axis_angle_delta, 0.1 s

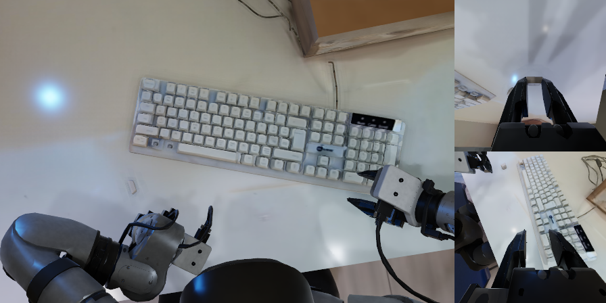R 168 -191 92, 39 64 -66, 85 -52 0, 36. L 157 143 26, 14 23 -96, -80 59 2, 21. Camera 114 18 945, 16 -2 -99, -15 -99 0

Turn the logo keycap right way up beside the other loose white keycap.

right position: 0.0 0.0 0.0; rotation: 0.20 -0.70 0.68 0.1; gripper: 3.7
left position: 0.2 0.0 0.0; rotation: -0.05 -0.90 0.43 0.5; gripper: 1.0
